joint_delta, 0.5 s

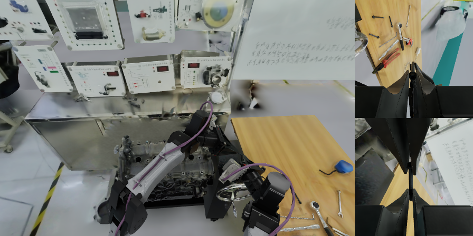R joints -34 46 37 -2 -45 -65, 302 -301 289, 97 18 -13, 20 -51 84, 5. L joints -44 124 124 -31 34 -65, 332 -271 300, 14 -90 -42, -6 -43 90, 9. Camera -50 -34 888, 70 -4 -72, -7 -100 -1

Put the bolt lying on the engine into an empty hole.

R500500500501501500519 L500500500502500500491
